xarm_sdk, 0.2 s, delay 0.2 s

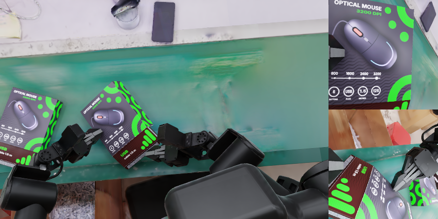R 205 81 113, 12 76 -64, 88 -37 -28, 0. L 320 230 73, 27 -66 -70, -92 -38 -1, 0. Camera 158 56 1080, 17 -5 -98, -29 -96 0
right.set_servo_cartesian([204.8, 80.7, 112.9, -156.1, -45.9, 49.4])
right.set_gripper_position(0)
left.set_servo_cartesian([320.2, 230.1, 73.2, -179.5, -45.4, -68.0])
left.set_gripper_position(0)

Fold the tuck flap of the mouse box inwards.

right.set_servo_cartesian([211.9, 74.0, 96.5, -156.5, -45.9, 49.6])
left.set_servo_cartesian([317.0, 233.9, 65.3, -180.2, -44.3, -66.9])
